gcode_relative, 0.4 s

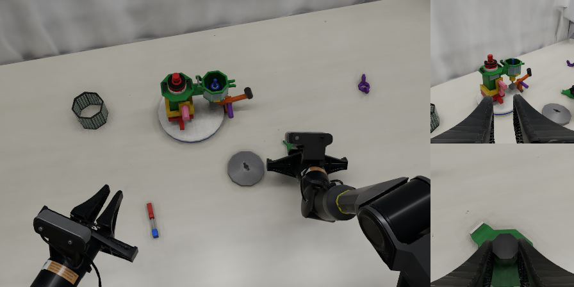R 395 -233 30, 77 -9 -64, -12 -99 0, 20. L 260 145 247, 84 -51 -17, -52 -86 0, 17. Camera -6 9 986, 42 -5 -91, -13 -99 0

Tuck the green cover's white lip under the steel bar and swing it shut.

T1 G91 G1 X1.4 Y-1.7 Z0.3 A0.0 B-0.4 C-0.6 S0.0
T2 G91 G1 X0.0 Y0.0 Z0.0 A0.0 B0.0 C0.0 S17.0
